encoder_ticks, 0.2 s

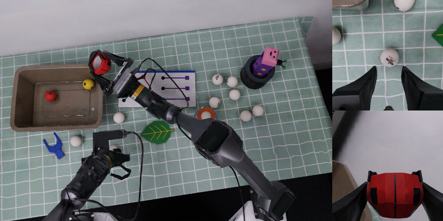R joints 42 146 -100 -5 -56 -29, 492 163 178, 68 70 23, 53 -68 52, 70. L joints -34 79 -34 10 36 -39, 216 181 77, 25 -1 -97, -6 -100 0, 39. Camera 123 6 1002, 22 -3 -97, -14 -99 0
2527,3712,908,1987,1408,1721,70,1664,2948,1659,2165,2458,1599,39

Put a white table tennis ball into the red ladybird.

2523,3716,911,2009,1382,1727,59,1673,2967,1665,2174,2433,1591,40
